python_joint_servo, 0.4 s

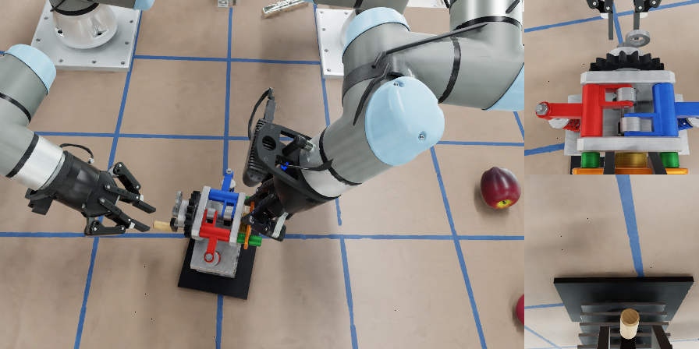R joints 80 -70 119 -141 -45 -269, 560 -141 102, 13 70 -70, -98 18 0, 31. L joints -97 -112 -86 -73 63 94, 596 45 213, -8 -46 -88, -98 18 -1, 25. Camera 866 18 799, -50 6 -87, 2 100 6
right.servo_j([1.401, -1.224, 2.070, -2.457, -0.777, -4.688])
right.gripper.move(0.031)
left.servo_j([-1.690, -1.955, -1.502, -1.271, 1.101, 1.634])
left.gripper.move(0.025)

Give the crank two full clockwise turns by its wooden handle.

right.servo_j([1.446, -1.156, 2.069, -2.569, -0.780, -4.623])
left.gripper.move(0.012)
